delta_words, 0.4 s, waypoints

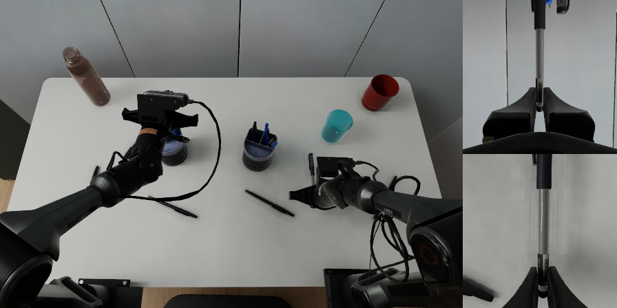R 225 819 224, 0 99 16, 100 1 -3, 7. L -147 624 415, 10 32 94, -99 0 10, 7. Camera 863, 0 92 40, 100 0 0

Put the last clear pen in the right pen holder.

R left 12 up 27 away 10 tipnear 2 cw 11 tipleft 5 close 7 L left 1 down 60 tipaway 0 close 7
